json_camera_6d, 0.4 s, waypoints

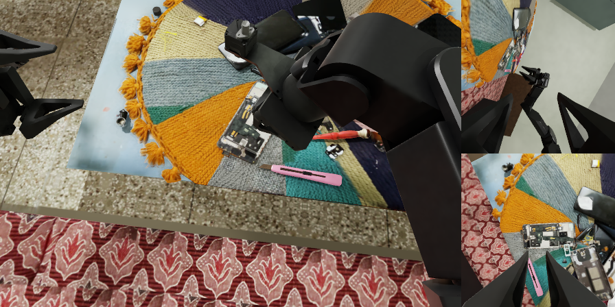R 49 -50 398, -35 12 93, 54 -78 31, 28. L -210 -92 363, 98 -16 7, -7 -71 -70, 73. Camera 452, -1 -35 -94
{"right": {"position": [0.049, -0.050, 0.398], "rotation": [-0.765, -0.610, -0.205, 0.541, -0.783, 0.307], "gripper": 0.028}, "left": {"position": [-0.210, -0.092, 0.363], "rotation": [-0.164, -0.685, 0.710, -0.065, -0.710, -0.701], "gripper": 0.073}}

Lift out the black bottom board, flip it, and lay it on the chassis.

{"right": {"position": [0.061, -0.048, 0.386], "rotation": [-0.768, -0.605, -0.210, 0.541, -0.788, 0.294], "gripper": 0.029}, "left": {"position": [-0.210, -0.091, 0.363], "rotation": [-0.164, -0.685, 0.710, -0.065, -0.710, -0.701], "gripper": 0.074}}
